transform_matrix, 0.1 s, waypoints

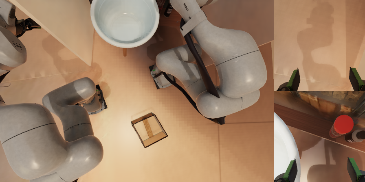R 340 -340 406, 45 2 -89, 3 -100 -1, 88. L 347 362 392, 48 1 -88, 2 -100 0, 88. Camera -109 41 962, 1 -10 -100, -35 -93 9
right matrix: 0.893 0.030 0.449 0.340 0.024 -1.000 0.021 -0.340 0.450 -0.008 -0.893 0.406; gripper: 0.088
left matrix: 0.876 0.016 0.483 0.347 0.015 -1.000 0.006 0.362 0.483 0.002 -0.876 0.392; gripper: 0.088

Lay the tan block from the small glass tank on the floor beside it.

right matrix: 0.942 0.161 0.295 0.325 0.143 -0.986 0.082 -0.272 0.304 -0.035 -0.952 0.426
